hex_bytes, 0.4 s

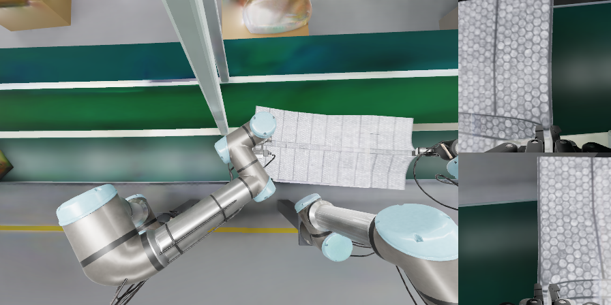R 775 823 71, 0 100 0, -100 0 8, 9. L 75 822 129, 0 100 0, -100 0 7, 9. Camera 985, -5 99 9, 100 5 0

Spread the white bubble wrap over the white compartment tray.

7F9802932800800800FFF805808936800800800FF7
